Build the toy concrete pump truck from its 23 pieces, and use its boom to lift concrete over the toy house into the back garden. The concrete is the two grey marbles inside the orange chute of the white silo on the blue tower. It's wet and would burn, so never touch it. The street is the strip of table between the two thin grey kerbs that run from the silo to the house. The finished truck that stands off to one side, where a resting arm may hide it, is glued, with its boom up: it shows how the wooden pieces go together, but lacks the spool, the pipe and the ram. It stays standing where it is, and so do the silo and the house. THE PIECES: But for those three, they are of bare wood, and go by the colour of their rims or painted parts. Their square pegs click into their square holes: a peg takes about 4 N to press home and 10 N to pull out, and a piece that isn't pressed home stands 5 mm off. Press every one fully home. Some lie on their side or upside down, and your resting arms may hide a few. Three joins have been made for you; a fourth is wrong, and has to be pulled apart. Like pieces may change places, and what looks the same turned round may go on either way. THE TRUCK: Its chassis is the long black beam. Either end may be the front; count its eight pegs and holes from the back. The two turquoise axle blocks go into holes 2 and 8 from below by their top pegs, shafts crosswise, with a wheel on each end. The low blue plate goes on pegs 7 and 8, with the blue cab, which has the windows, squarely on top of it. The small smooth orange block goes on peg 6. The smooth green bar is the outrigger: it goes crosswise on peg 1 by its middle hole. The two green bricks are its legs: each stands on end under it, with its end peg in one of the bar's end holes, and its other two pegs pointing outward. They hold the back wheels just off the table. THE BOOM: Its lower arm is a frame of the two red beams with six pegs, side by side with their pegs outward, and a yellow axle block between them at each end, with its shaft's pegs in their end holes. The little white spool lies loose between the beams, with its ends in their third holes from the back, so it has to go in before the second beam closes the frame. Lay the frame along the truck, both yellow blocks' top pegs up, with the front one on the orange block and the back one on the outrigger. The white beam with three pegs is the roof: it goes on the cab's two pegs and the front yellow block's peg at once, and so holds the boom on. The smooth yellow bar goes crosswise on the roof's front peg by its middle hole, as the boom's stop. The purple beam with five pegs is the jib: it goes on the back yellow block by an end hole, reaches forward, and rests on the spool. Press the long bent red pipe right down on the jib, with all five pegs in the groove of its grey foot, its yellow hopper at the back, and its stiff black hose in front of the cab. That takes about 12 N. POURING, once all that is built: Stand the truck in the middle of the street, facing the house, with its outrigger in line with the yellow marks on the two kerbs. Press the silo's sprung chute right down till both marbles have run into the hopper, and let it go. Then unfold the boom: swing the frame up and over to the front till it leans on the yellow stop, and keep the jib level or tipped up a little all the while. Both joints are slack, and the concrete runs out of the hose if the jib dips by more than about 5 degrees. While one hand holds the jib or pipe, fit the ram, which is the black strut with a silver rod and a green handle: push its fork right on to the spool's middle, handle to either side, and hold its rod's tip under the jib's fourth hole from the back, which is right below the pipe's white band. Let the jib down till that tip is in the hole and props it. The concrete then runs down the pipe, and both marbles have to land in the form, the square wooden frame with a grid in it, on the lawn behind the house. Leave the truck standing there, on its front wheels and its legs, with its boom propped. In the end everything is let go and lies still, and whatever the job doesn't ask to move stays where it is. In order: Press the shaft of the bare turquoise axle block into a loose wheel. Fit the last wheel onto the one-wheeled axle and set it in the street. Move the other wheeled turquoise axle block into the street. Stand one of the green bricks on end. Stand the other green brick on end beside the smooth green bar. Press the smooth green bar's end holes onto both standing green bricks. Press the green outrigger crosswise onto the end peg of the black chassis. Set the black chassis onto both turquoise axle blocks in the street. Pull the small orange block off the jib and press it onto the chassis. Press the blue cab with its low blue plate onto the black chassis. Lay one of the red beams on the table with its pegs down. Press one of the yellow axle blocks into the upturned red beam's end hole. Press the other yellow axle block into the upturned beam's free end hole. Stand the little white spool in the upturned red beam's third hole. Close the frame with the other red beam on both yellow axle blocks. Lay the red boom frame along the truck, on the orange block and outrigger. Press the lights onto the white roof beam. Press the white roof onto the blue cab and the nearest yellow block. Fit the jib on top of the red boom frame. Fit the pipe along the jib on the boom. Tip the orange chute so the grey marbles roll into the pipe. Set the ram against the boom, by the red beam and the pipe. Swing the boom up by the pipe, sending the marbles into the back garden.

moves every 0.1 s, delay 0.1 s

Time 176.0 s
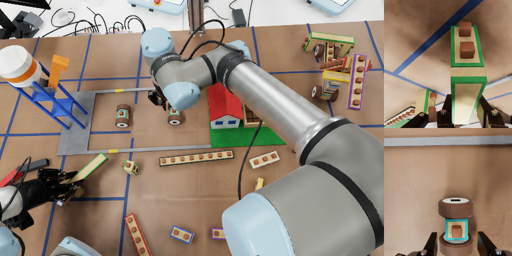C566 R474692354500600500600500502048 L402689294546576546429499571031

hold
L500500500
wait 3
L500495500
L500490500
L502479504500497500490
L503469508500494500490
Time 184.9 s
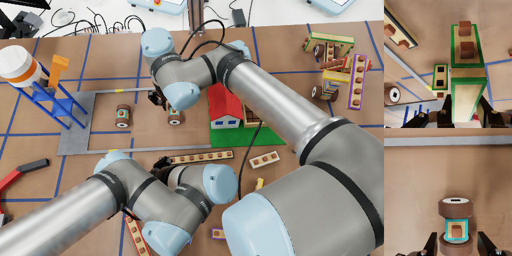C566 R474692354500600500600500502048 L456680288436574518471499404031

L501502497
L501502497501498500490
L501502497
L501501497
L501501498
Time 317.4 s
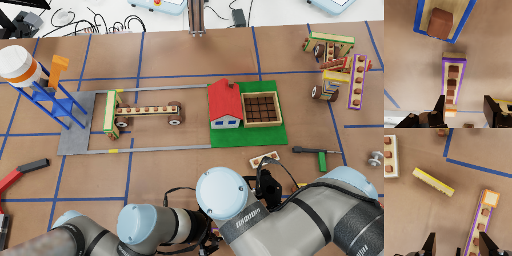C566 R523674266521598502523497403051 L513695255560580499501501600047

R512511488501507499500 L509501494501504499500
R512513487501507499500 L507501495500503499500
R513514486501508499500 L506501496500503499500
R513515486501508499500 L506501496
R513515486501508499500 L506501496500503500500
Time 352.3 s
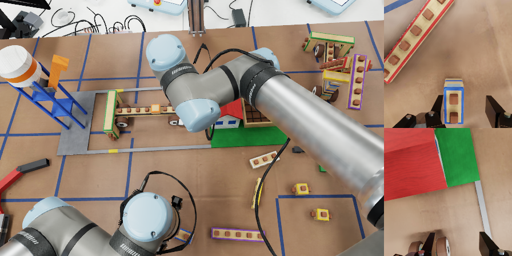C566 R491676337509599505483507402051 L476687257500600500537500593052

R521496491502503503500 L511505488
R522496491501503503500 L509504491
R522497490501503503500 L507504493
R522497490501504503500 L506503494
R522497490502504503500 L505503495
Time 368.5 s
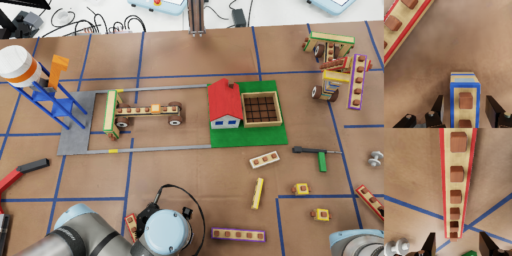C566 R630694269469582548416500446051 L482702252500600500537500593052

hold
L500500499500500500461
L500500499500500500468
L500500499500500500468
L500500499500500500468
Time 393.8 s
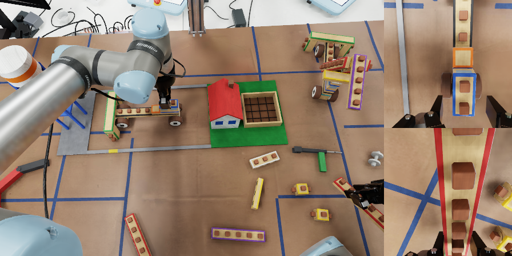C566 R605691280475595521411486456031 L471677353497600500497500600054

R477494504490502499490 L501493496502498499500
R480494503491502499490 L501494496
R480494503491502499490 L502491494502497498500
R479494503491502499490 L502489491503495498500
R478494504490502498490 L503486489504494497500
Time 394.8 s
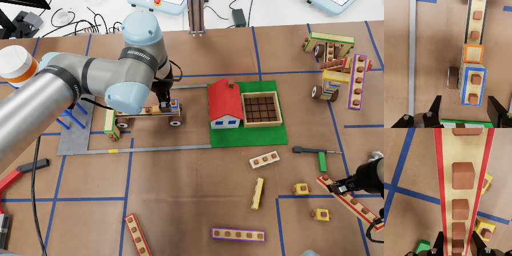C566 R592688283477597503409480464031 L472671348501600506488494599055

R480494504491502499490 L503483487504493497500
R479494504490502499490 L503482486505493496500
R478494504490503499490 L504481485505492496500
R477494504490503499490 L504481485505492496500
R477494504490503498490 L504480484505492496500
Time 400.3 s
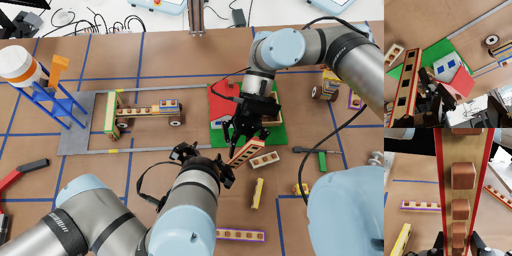C566 R521667298474552419404479518031 L502641297510577563412477542055

R485496502493501499490 L520499495505493497500
R489497502495501499490 L519499496504494497500
R491498501496501500490 L518499496504494497500
R493498501497501500490 L517498496503495497500
R494498501 L515498497503495497500
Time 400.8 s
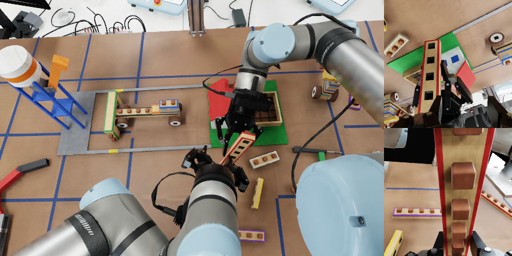C566 R517665299473547416404481521031 L508641295508573567409478535055

R495498501498500500490 L514498497503496497500
R496499501 L513499498503496498500
R496499500498500500490 L512499498503496498500
R496499500 L511499498502496498500
R497499500 L509499498502497498500
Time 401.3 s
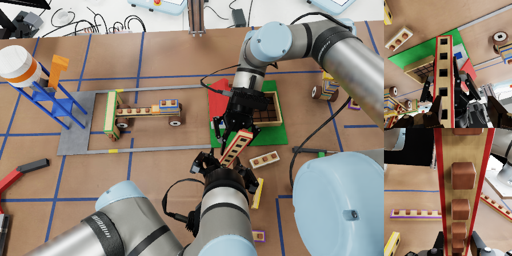C566 R516665300472545415404481521031 L512641294507571570407480530055

R497499500498500499490 L508499498502497499500
R497499500 L508499498502498499500
R497499500 L507498499
R498500500 L506498499
L505499500501498499500
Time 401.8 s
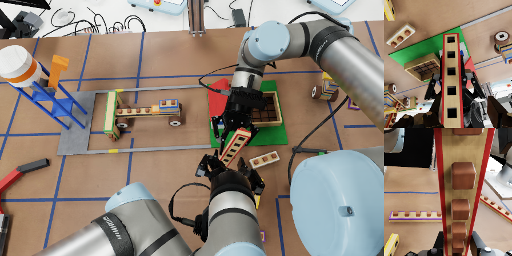C566 R515665300473544415404482522031 L514641293506570571406480527055

L505499500
L505499500
L505499499501498499500
L505499499
L505499499
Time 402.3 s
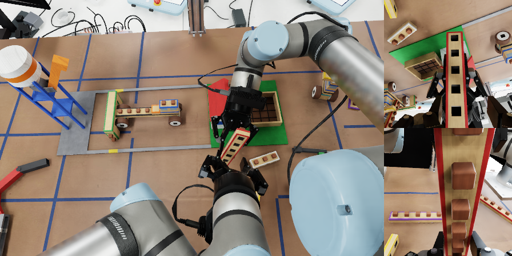C566 R515665300473544414404483522031 L515641293505570572405481525055

L505499499
L505499499501499499500
L504499499
L504499499501498499500
L505499500
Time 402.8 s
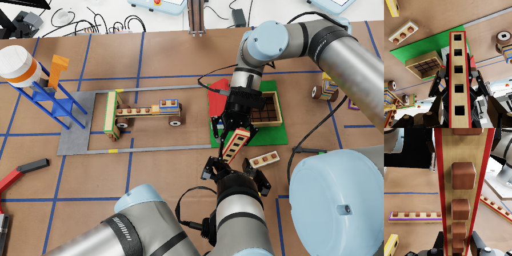C566 R514665300473544414404483522031 L516641293505569572405481524055

L504499500
L503499500
L502499500
hold
hold
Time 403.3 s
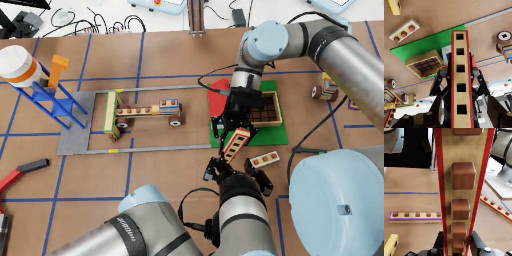C566 R514665300473544414404483522031 L517641292504569573404482523055

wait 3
L500503503
L500506506
L500508509501500500500
L500510511
L500511511
L499511510
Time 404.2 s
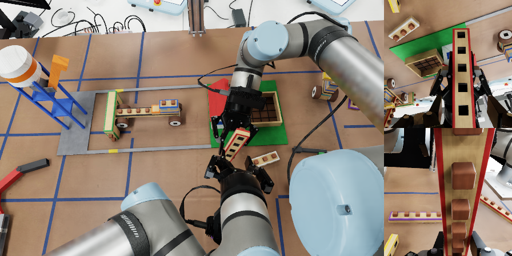C566 R514665300473544414404483522031 L518642294504568573404482523055

L499510510
L499510509
L499507507
L499507506
L499506505
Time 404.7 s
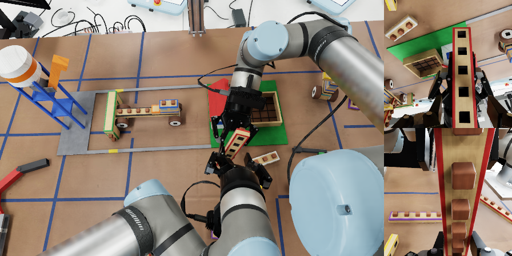C566 R514665300473544414404483522031 L518645297504568573404482522055

L499506505
L499506505
L499506505
L499506505
L499506504
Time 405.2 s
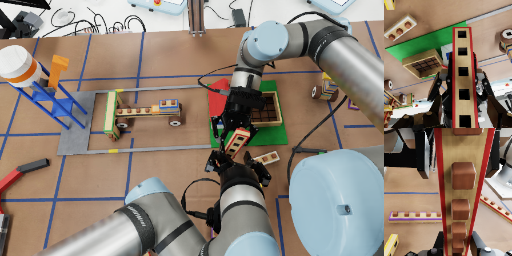C566 R514665300473544414404483522031 L518646298504568573404482522055

L499505504
L499505504
L499505503
L499504503
L499504503
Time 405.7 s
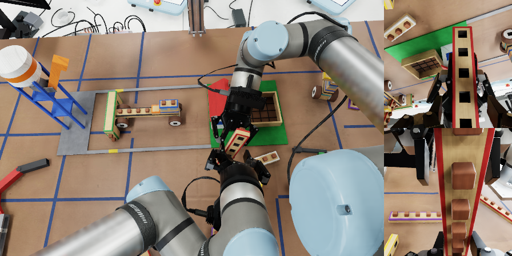C566 R514665300473544414404483522031 L518647300504568573404482522055

L499504503
L499504503
L499504503
L499504503
L499504503
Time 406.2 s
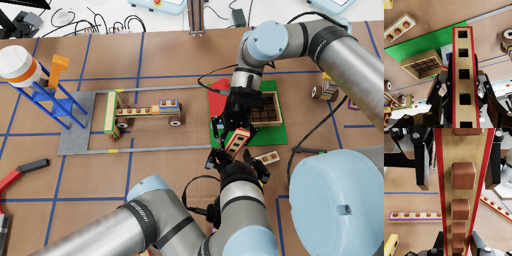C566 R514665300473544414404483522031 L518648300504568573404482522055

L499503503
L499503502
L499502502
L499502501
hold
L499501500500499500460
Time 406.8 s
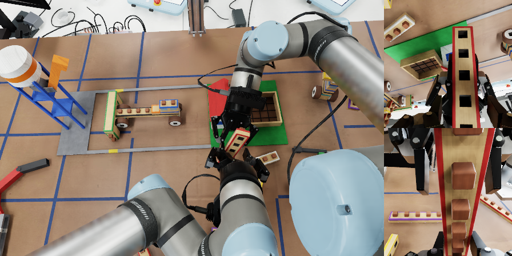C566 R514665300473544414404483522031 L518649301504568573404482522055

L499501500500499500460
L499501500500499500460
hold
L500500500500500500460
L500500500500500500469
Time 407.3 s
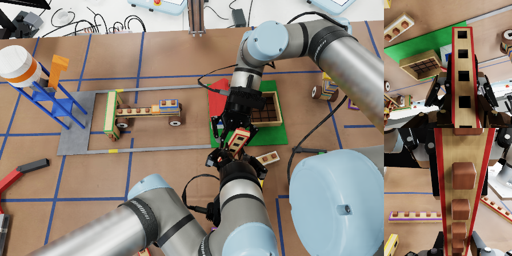C566 R514665300473544414404483522031 L518649301504568573404482522032

L500500500500500500469
L500500500500500500469
hold
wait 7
R500500500500501500516
R500500500500501500516
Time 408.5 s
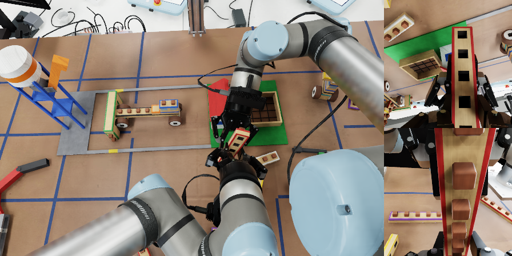C566 R514665300473544414404483522031 L518649301504568573404482522032

R500500500500501500516
R500500500500500500516
R500500500500500500513
hold
hold
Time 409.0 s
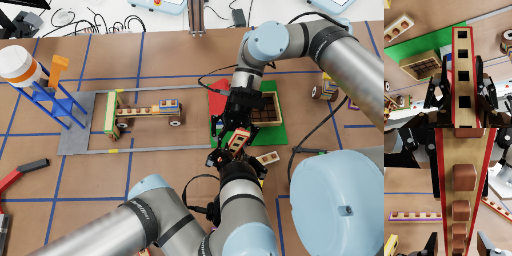C566 R515665300472544414404483522047 L518649301504568573404482522032

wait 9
R501498505 L500496496
R502496509 L500493492
R504493513 L499491489499500500490
R505491517 L500491487498499500490
R507490519 L499492486497499500490
R507490520 L500492486496499500490
R506492516 L500493490497499500490
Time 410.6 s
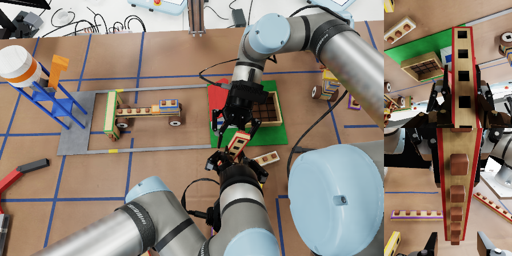C566 R516663304473544414404483522047 L518648298503569572404482522032

R509492514500502500504 L501500492493499500490
R513493511500504499500 L501507495490498500490
R516492510500506498500 L500512496487497499490
R515494508500505498500 L500512498488497499490
R516494504501507498500 L499512499488497499490
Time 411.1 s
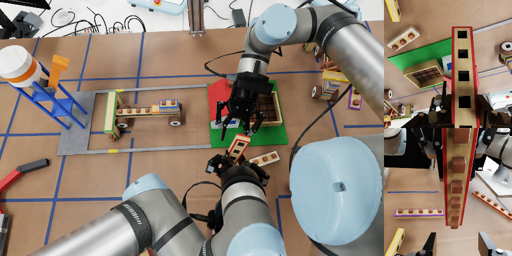C566 R519661308471544415404483524050 L518649296502575566404483522032

R518496499501508498500 L500512499488497499490
R520497495501509497500 L500513500488497500490
R521498493501510497500 L500513500488497500490
R522498492501510496500 L500514500488497500490
R519499493501509497500 L500513500490498500490
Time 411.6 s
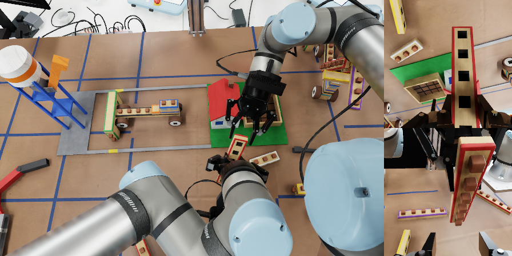C566 R524660308465545418406485532051 L517653295500583556403486521032

R519499492501509497500 L500513500490498500490
R519499492501510497500 L500513500490498500490
R520499491501510496500 L500513500490497500490
R521499491501511496500 L500514500489497499490
R522499491501511496500 L500514500489497499490
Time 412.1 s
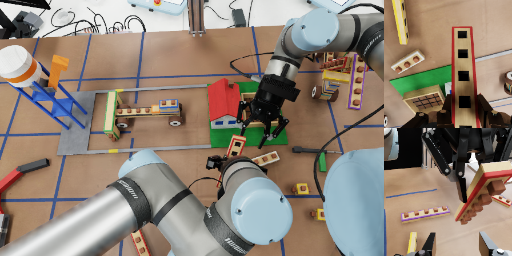C566 R530660305459548422409488540051 L517657295499588547403488520032

R521499491502510496500 L500514500489497499490
R521500491502510497500 L500514501489497500490
R521500491502510497500 L500514501489497500490
R522500491501511497500 L500514501489497500490
R522500490501511496500 L500514500489498500490
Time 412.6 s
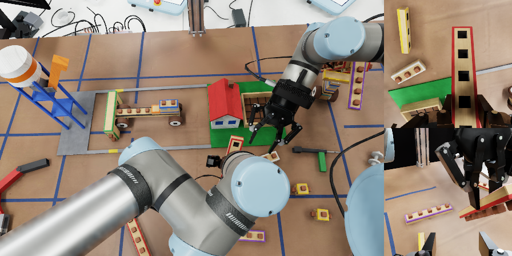C566 R537660303453550427414491550051 L517661295498593536402490518032

R522499490501511496500 L500514500489498500490
R521499491501510496500 L500513500489498500490
R521499491501510496500 L500513500489497500490
R521500491501510497500 L500513500489497500490
R521500491501511497500 L500514500489497499490
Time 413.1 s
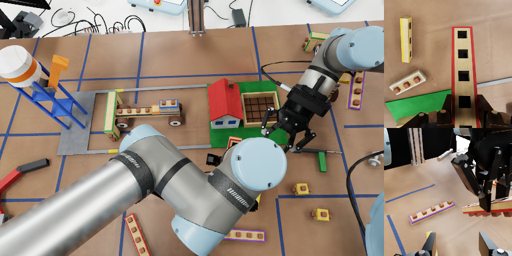C566 R543660300448553433419494558051 L517665295497597525402492517032

R522500491501511497500 L500514500489497499490
R522500490501511496500 L500514500489497499490
R521500491501510496500 L500513500489498500490
R521500491501510496500 L500513501489498500490
R521500491501510496500 L500514501489498500490
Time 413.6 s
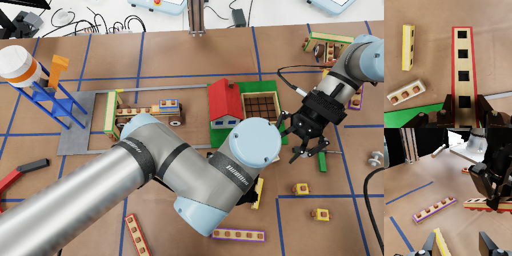C566 R550660297443556440426496567051 L517670295496599514401494515031

R521500491501511496500 L500514501489497500490
R522500490502511496500 L500514500488497500490
R522501490502511496500 L500514500488497500490
R520501491501510497500 L500513500489498500490
R520504491501510497500 L500514500489498500490
